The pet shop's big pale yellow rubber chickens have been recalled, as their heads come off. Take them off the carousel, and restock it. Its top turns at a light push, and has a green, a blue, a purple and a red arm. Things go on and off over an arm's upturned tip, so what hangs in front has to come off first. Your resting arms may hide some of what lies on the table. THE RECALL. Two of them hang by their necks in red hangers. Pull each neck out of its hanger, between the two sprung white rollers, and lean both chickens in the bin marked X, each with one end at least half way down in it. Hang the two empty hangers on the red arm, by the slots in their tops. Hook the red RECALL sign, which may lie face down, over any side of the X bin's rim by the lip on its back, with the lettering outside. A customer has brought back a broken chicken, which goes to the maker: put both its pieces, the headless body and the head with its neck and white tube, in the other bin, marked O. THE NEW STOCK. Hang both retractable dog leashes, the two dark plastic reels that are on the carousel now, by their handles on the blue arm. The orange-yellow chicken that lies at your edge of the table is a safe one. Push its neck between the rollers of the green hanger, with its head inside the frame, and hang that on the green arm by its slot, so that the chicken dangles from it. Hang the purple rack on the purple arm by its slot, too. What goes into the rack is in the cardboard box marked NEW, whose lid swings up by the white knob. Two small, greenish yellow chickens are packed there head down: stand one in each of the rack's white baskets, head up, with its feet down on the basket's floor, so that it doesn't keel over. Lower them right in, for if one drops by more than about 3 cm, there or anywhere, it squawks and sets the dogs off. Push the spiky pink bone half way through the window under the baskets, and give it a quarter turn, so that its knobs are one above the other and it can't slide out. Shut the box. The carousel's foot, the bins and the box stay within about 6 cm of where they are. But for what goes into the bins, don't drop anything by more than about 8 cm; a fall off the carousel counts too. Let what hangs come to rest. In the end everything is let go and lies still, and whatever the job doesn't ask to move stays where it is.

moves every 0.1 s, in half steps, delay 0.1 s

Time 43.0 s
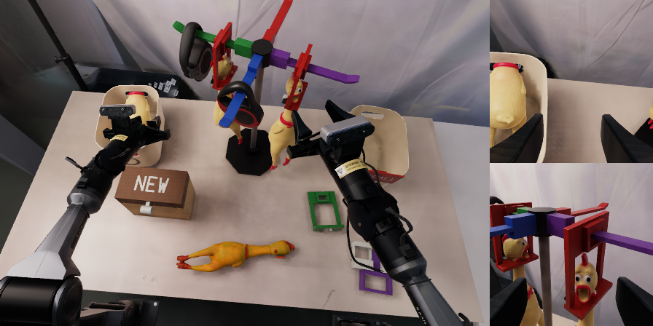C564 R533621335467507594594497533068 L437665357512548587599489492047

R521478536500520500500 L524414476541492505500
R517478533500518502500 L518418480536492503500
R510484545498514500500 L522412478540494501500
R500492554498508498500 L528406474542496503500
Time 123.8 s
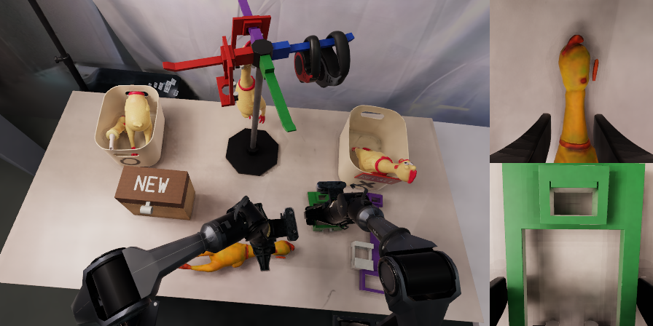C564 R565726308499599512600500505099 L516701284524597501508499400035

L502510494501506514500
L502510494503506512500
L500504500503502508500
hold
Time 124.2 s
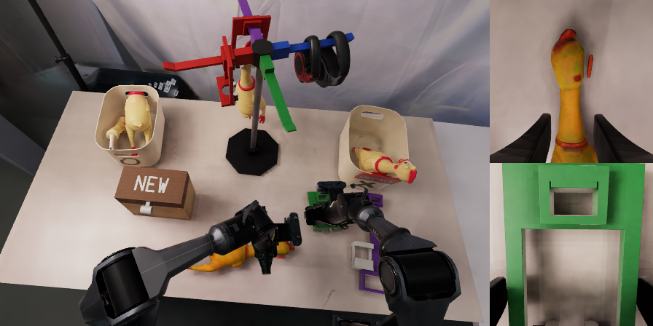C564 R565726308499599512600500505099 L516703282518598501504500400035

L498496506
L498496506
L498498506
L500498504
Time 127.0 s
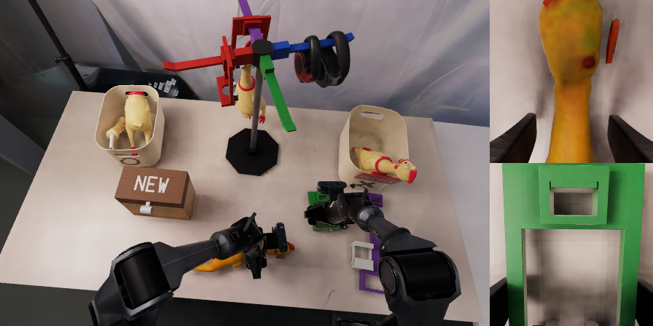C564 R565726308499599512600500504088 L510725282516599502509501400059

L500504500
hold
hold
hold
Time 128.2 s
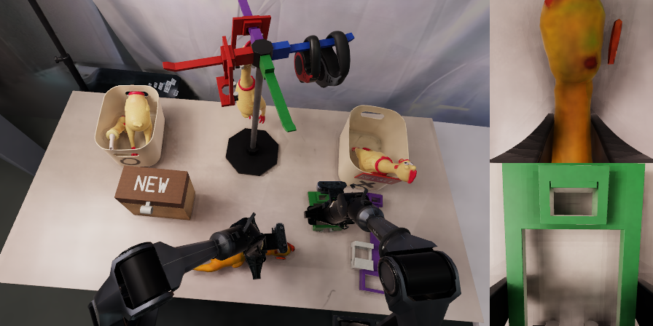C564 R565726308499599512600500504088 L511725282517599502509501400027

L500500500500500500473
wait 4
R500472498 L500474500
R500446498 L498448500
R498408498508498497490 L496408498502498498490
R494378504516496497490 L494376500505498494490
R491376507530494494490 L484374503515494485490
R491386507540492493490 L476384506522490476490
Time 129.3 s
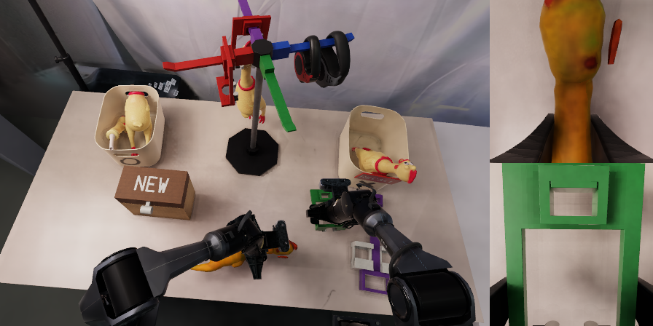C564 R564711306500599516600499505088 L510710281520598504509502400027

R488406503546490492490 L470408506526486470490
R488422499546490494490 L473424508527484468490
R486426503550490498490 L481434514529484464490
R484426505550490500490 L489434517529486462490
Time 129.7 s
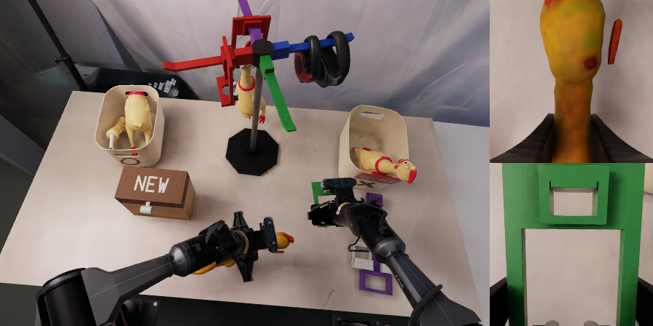C564 R562699305502592538599494509088 L505698282534592519519513403027

R483424507552488504490 L498432520529488458490
R483422507553488506490 L504430522527488456490
R480420506553488508490 L508428525527490456490
R478418504551488510490 L512428527524490454490
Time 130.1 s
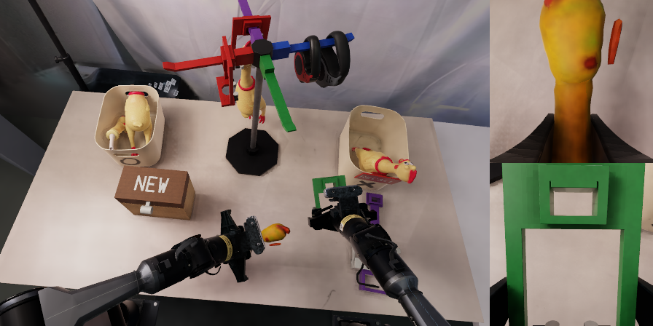C564 R560689305498580560599493513088 L504690284551579534529522407027

R478416502551488512490 L514426529522490452490
R476414502551486514490 L514422529520490452490
R474412500549486516490 L515418533520492450490
R474410498550484518490 L515414533518492448490
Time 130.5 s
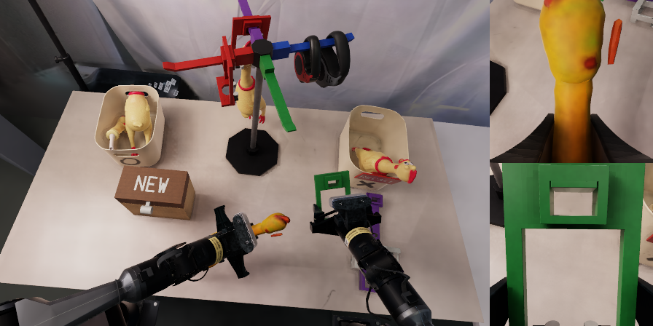C564 R557679304489562578598496517088 L505681288565561545539523411027

R472406496550484518490 L515414533518494448490
R473402494552484518490 L515412531516496449490
R475400492550484518490 L515412531514498449490
R477402490549486516490 L517410531514500449490
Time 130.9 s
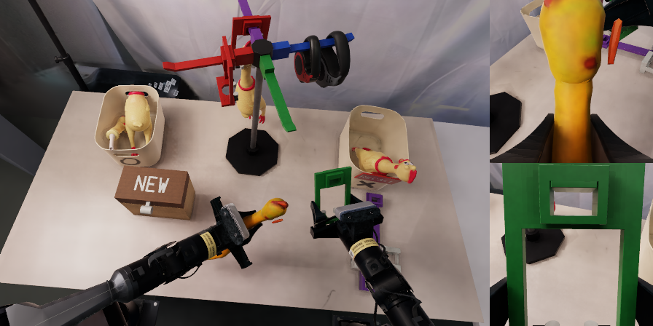C564 R553667303477541588597501525088 L508670294576539551548519414027

R477400490547484516490 L521410530514504451490
R479400488547484516490 L525414532512506451490
R477396486546482518490 L531418538510508451490
R474394482545480516490 L539414539510512451490
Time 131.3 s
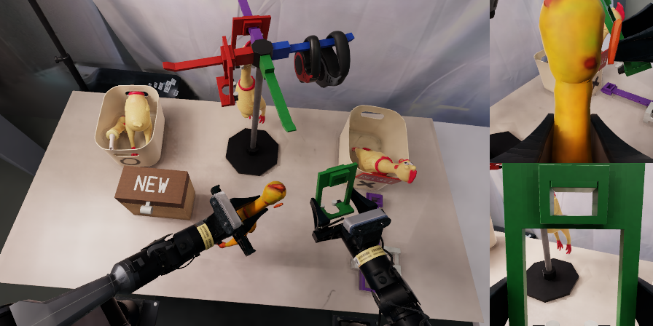C564 R549655302467518593594503533088 L511660300584517552550512414027

R472390480543478517490 L548410542510514451490
R472388478541476515490 L554412544510514453490
R472386476539474513490 L557422536509512459490
R472388476537474511490 L552434528507510467490
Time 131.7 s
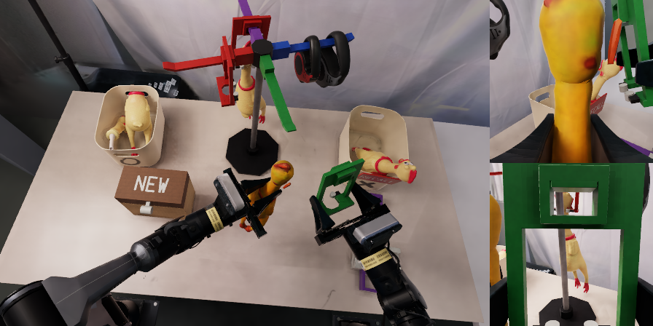C564 R545640300454495589589503546088 L521649308588493546546504412027

R478408478531478508490 L539448517506508475490
R482422481524480504490 L537456509503506482490
R485434485520484502490 L536464501503504486490
R487440487518486503490 L538466497501504488490
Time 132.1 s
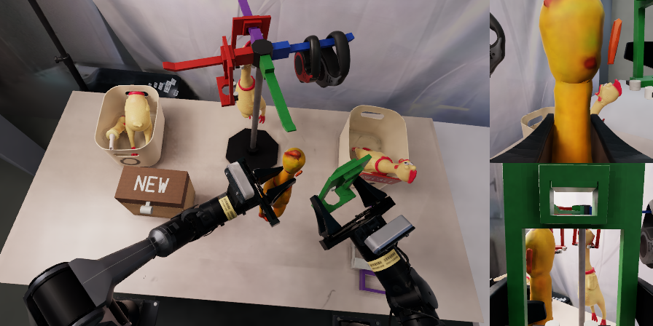C564 R542630297447485583584500554088 L526646310589487544545501411027

R491454491514490501490 L528472496501502492490
R496468494510494501490 L524474496504502494490
R498476496508498501490 L520478496504500496490
R500480498506500500490 L522482496
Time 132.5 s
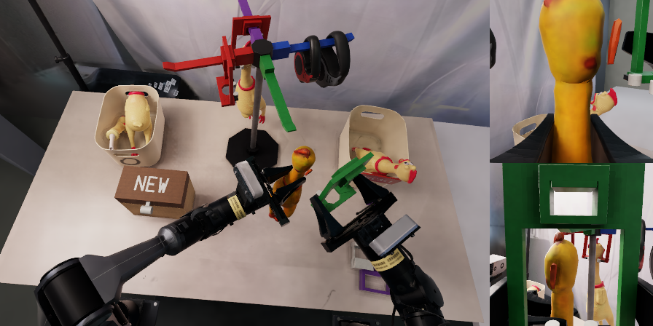C564 R541627296443481580582498557088 L530644310589485543544500410027

R502482498 L520482496
R502482500 L520482496
R502482498 L520482496
R502484500 L516482497
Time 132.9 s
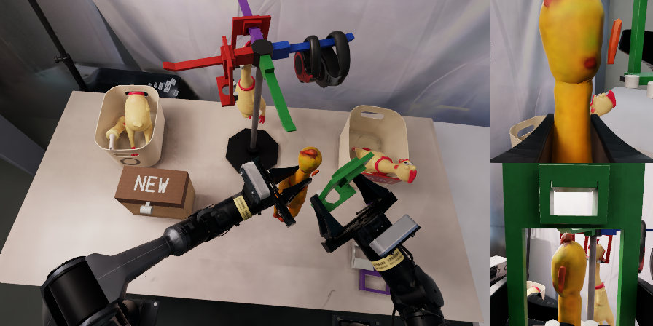C564 R541626296443481580582498557088 L533644309589485543544500410027

R502488500 L510482497
R500494498 L506484500
L504484500
L504484498
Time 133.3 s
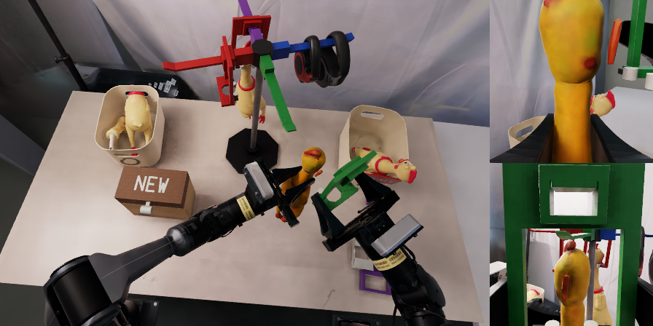C564 R541624297444480580582497557088 L534644309589485544544500410027

L504482498
L502484498
L500490498
L500494500
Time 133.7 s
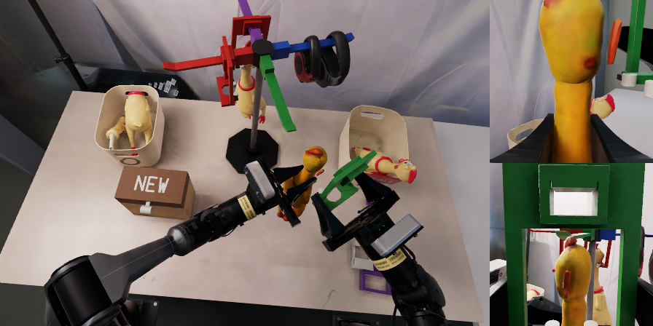C564 R541624297444480580582497557088 L535642309589484543544501410027

L500496500
L500496500
hold
hold
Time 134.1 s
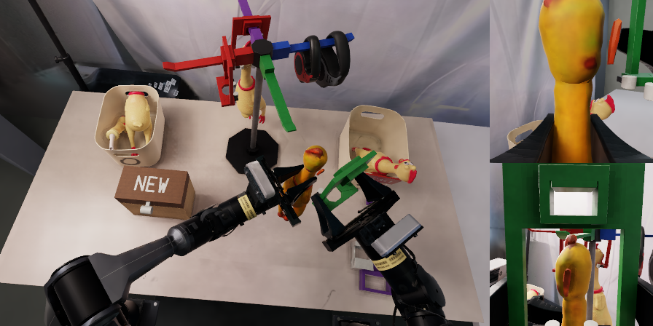C564 R541624297444480580582497557088 L535642309589483543544501410027

R491502517
R484504531
R481502540
R483500541
R483498537
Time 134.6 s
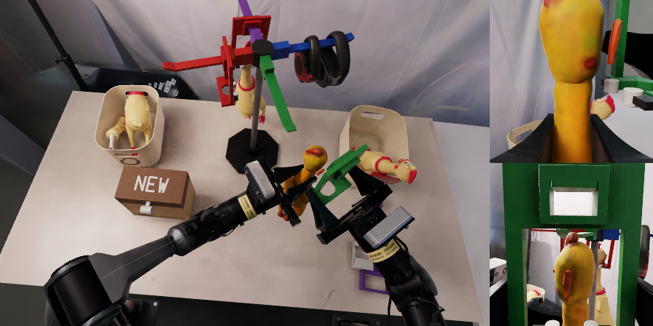C564 R538625302443480579581497558088 L535642309589483543544501410027

R485500533
R486496527
R488496525
R488496521
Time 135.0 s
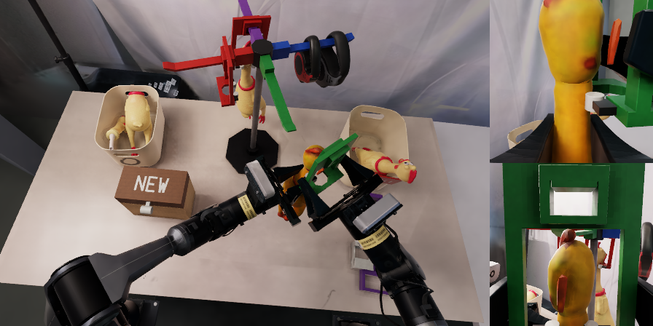C564 R535626306443480580582497557088 L535642310588484544545500411027

R488496519 L502500496
R489496519 L502500494
R489498519 L503500492
R489498517 L505500490
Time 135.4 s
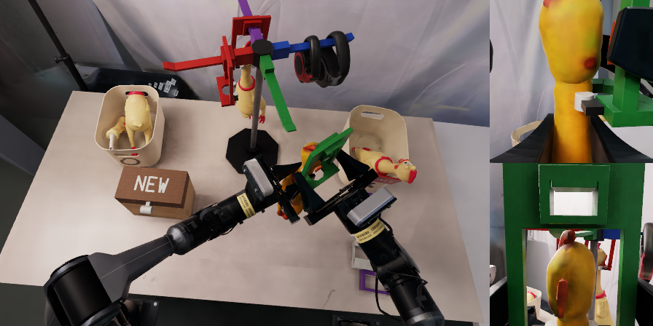C564 R534626309443480580582497557088 L534642311588483545546499411027

R493498513 L505500490
R495498508 L505500490
R498500506 L502500494
R500500504 L495498506
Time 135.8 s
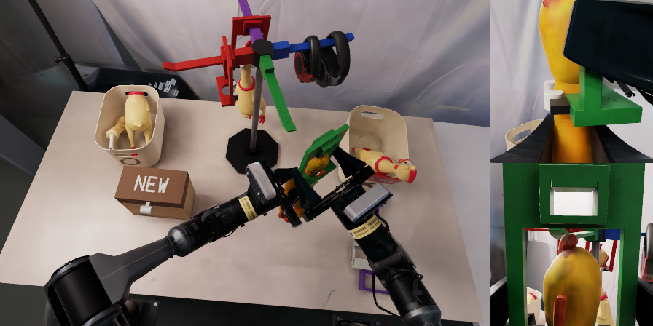C564 R533626310443480580582497557088 L536642308589484542543501410027

R500498504 L491498511
L493498511
L495498508
L495500508
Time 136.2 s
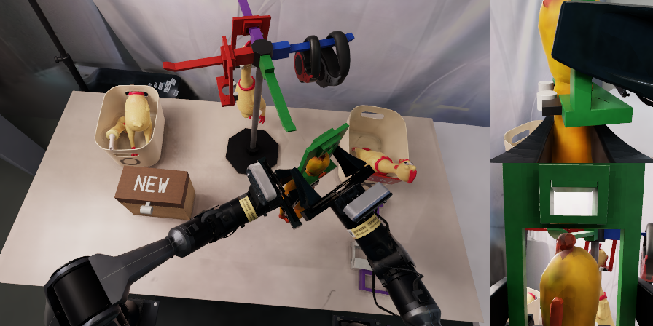C564 R533625310443480580582497557088 L536642308589484542543501410027

L496500506
L496500504
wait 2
L498500502498500498529
L498500502498500498529
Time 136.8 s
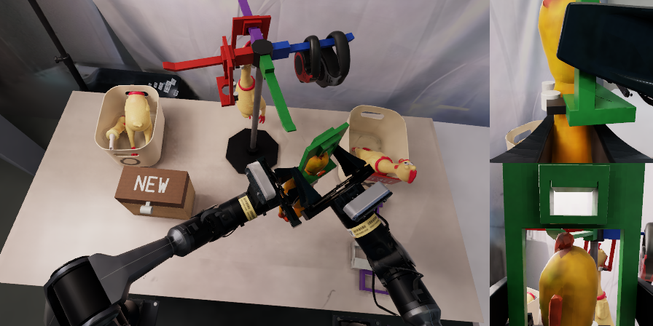C564 R533625310444481580582497557088 L535642309589483543544501410031

L500502500500500500523
L500504500
L502506500
L502506500
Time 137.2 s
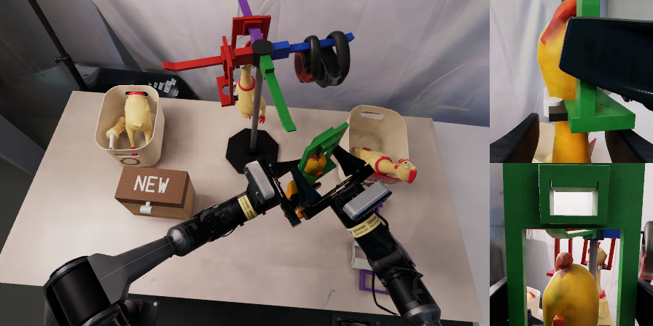C564 R533626310444481580582497557088 L535641309589482543544501410054

L502506500
L485510491
L467514485
L444514472
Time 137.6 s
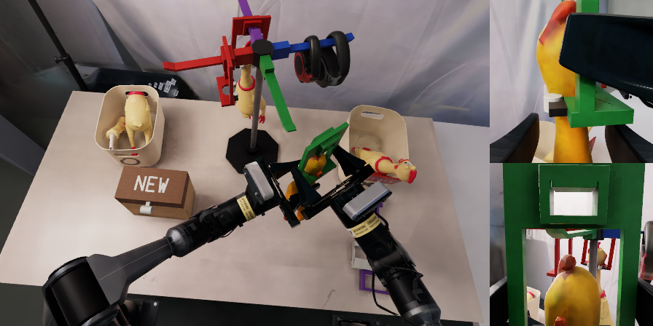C564 R533626310444481580582497557088 L533643308589484543544500410054

L431510465
L445506468
L449498462500506500500
L444492452500508502500
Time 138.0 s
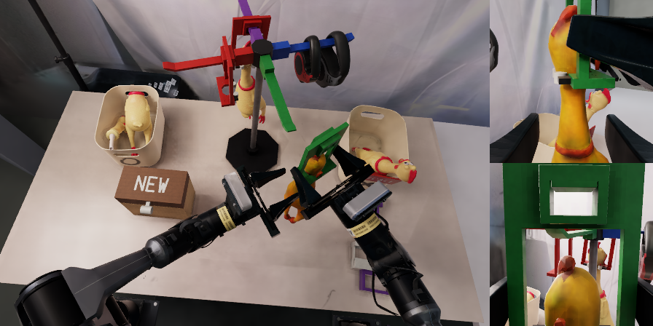C564 R533626310444481580582497557088 L522644303588484544544500410054

L450492456500508502500
R496502494500506500490 L450490452498510504500
R491504489496514498490 L448490448496510506500
R493508489494516498490 L452492454496510506500
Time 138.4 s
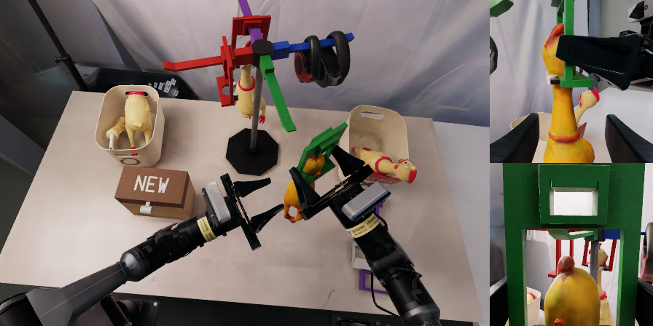C564 R531625309445480581583497556088 L513640295591484539540501408054

R497514490492520497490 L452494452496510506500
R497518490490520495490 L448494448497510508500
R497518492490518495490 L454498456497508508500
R497518490490516495490 L452496454497508508500
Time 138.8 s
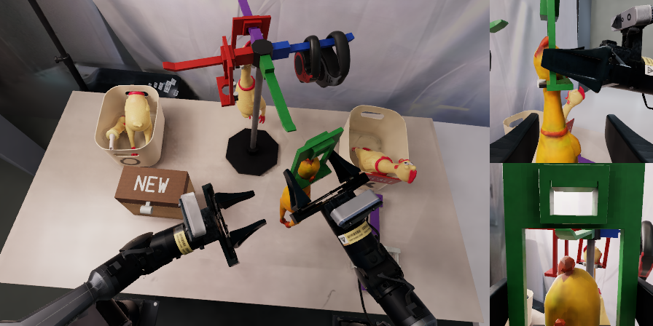C564 R529626308453484587588498547088 L504637286593485534535501406054

R497516490492516495490 L448496450497508510500
R497512490494514495490 L452498456497506508500
R497512488494518495490 L452498454495508510500
R495510486494518495490 L450500456495508510500
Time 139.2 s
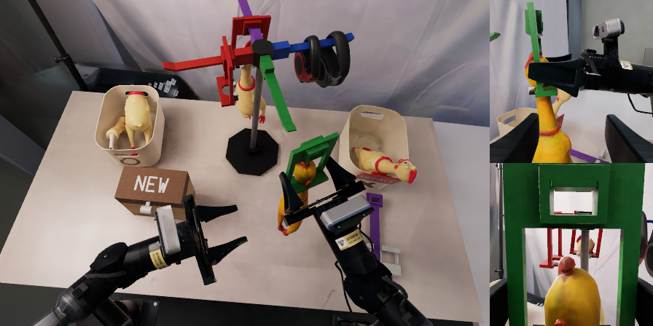C564 R527628306459489590591498541088 L496635279594488531531502405054

R497504486496518494490 L457500461495508508500
R494502496494524496490 L465500461495508506500
R488500501494526495490 L469500464496508506500
R488502505494524495490 L476500474496506504500
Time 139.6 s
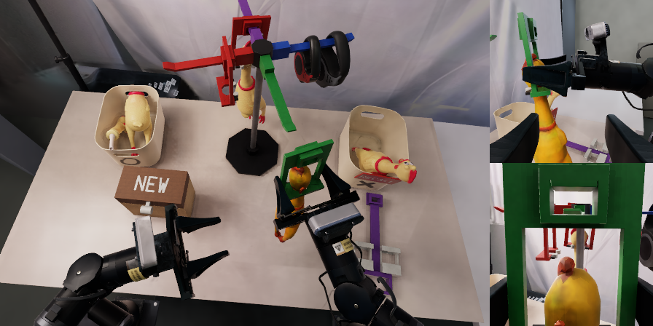C564 R525629304469493595595499531088 L488633272596491528528502404054

R491506515496516494490 L487504485496504504500
R492502521500506496490 L496504494
R490498521 L500504500
R490496521
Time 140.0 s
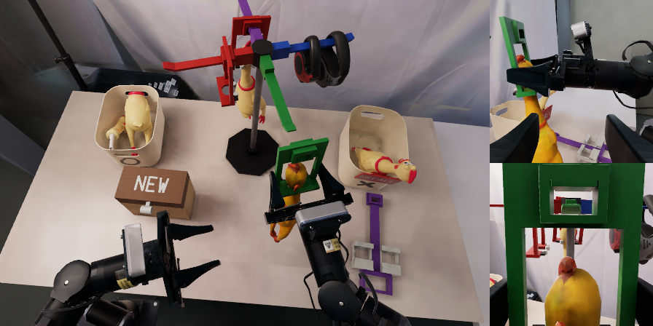C564 R525630306476496597597498523088 L487633270596492526526502403054

R488496519
R486498519
R486498519
R485498515
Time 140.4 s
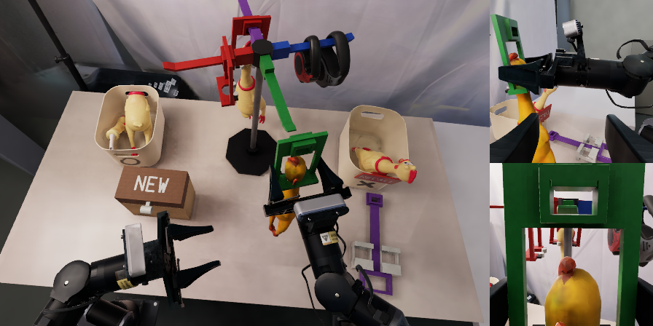C564 R524629309477495597597498523088 L487633270596492526526502403054

R487498509
R490498505
R492498503
R492498501
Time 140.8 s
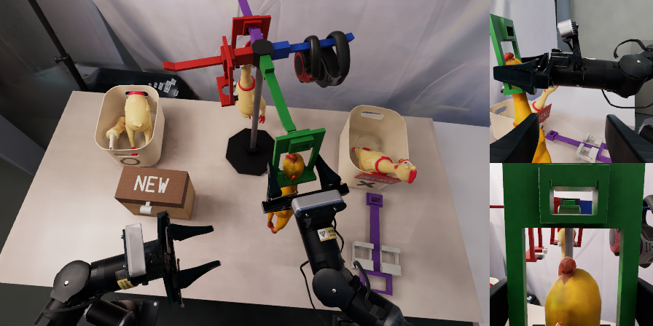C564 R524629310477495597597498523088 L487633270596492526526502403054

R492498501
R492498501
R496500500
hold
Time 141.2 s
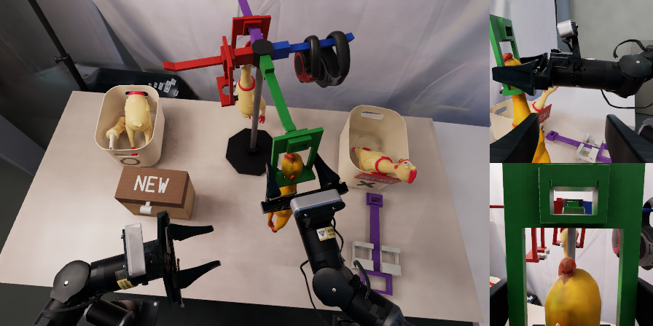C564 R523629310475495597597497525088 L487633270596492526526502403054

hold
hold
R500504506
R501506512500502500490
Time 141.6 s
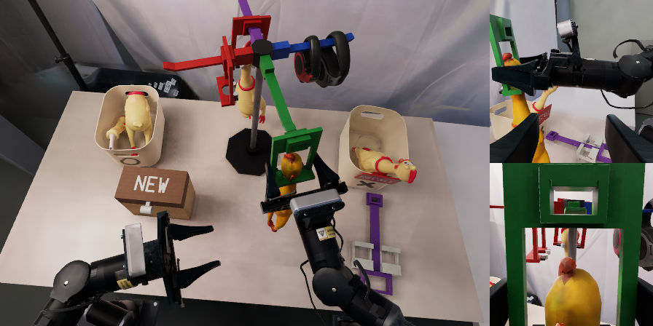C564 R523629311475495597597497525088 L487633270596492526526502403054

R501506516
R501504512
R499500512
R497500514
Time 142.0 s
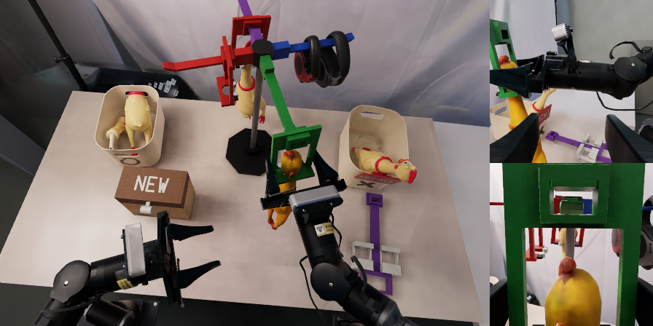C564 R523630313475495597597497524088 L487633270596492526526502403054

R495500516
R495500514
R495500514
R495500514
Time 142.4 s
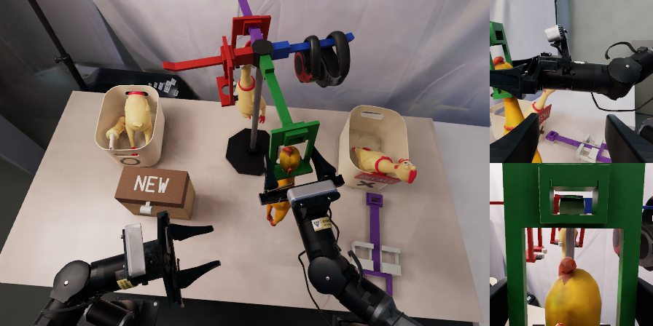C564 R522631315475495597597497524088 L487633270596492526526502403054

R497500516
R497500516
R497502516502502500490
R497502516
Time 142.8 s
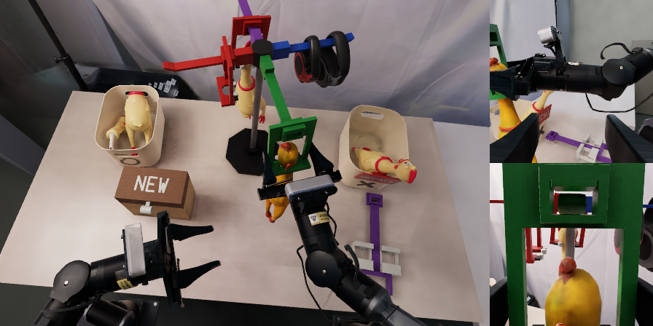C564 R521632319475496597597496525088 L487633270596492526526502403054

R497500516
R499498514
R499498514506500502490
R499498516508500503490
